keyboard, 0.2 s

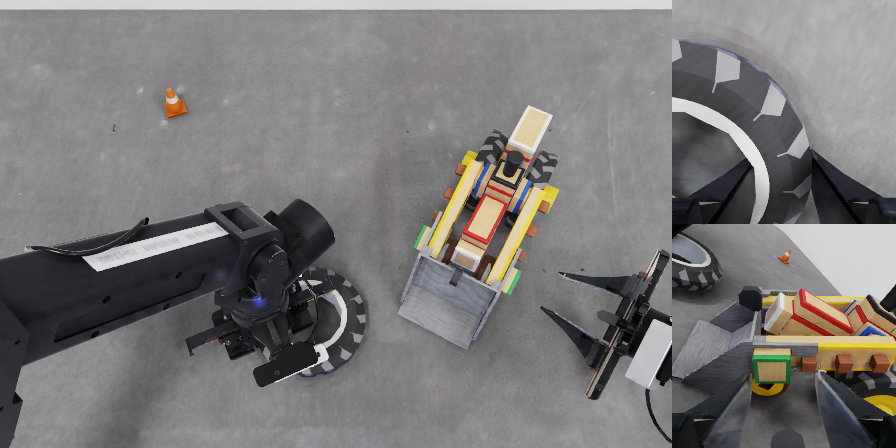R 255 610 275, -76 25 60, 42 -52 74, 39. L -77 694 253, 0 100 0, -91 0 -42, 30. Camera 716, 1 86 51, 100 -1 0

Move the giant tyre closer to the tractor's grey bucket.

R> x1 L> f4 x30
